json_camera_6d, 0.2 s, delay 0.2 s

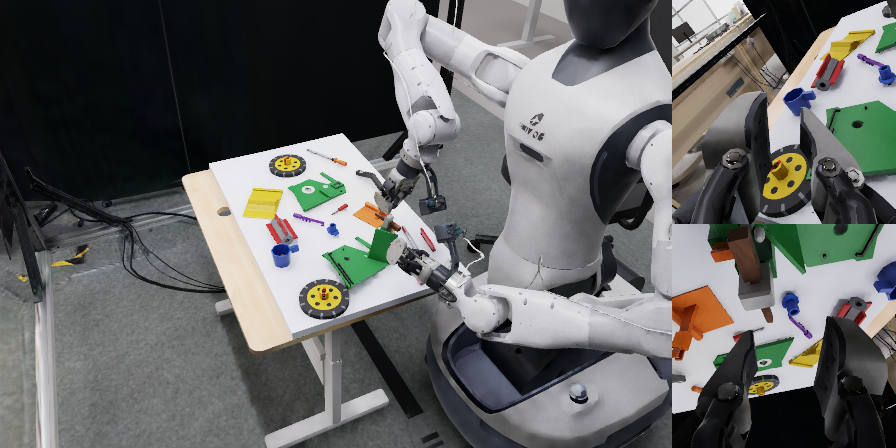R 129 -46 1327, -35 70 62, -76 18 -63, 37. L 131 50 1195, -73 -54 41, 54 -9 84, 16. Camera 971, 0 -78 -63
{"right": {"position": [0.129, -0.046, 1.327], "rotation": [0.551, 0.690, -0.469, -0.756, 0.176, -0.630], "gripper": 0.037}, "left": {"position": [0.131, 0.050, 1.195], "rotation": [0.419, -0.835, -0.356, 0.538, -0.087, 0.838], "gripper": 0.016}}

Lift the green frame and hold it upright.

{"right": {"position": [0.140, -0.040, 1.330], "rotation": [0.604, 0.693, -0.393, -0.714, 0.252, -0.653], "gripper": 0.036}, "left": {"position": [0.131, 0.050, 1.195], "rotation": [0.418, -0.836, -0.356, 0.538, -0.088, 0.838], "gripper": 0.015}}
